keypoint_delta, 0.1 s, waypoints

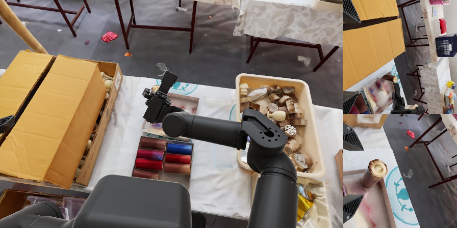R -58 766 472, -7 74 67, 88 36 -31, 77. L -443 478 262, 46 58 67, 83 -1 -56, 108. Camera 923, 0 89 45, 100 0 0

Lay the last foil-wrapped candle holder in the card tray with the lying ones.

R499507501490495499510482521
